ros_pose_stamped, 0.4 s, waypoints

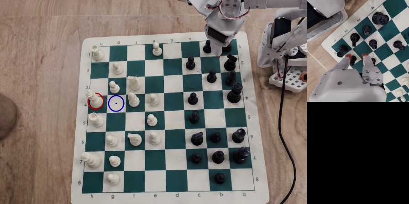R 116 -24 68, -2 -1 -100, 65 76 -3, 21. Camera 201 262 558, 8 -35 -93, -100 3 -10
pose: {position: {x: 0.1160, y: -0.0245, z: 0.0678}, orientation: {x: -0.345, y: -0.939, z: 0.011, w: 0.009}}
gripper: {position: 0.0210}

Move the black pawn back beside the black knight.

pose: {position: {x: 0.1704, y: -0.0201, z: 0.0562}, orientation: {x: -0.344, y: -0.939, z: 0.011, w: -0.002}}
gripper: {position: 0.0222}
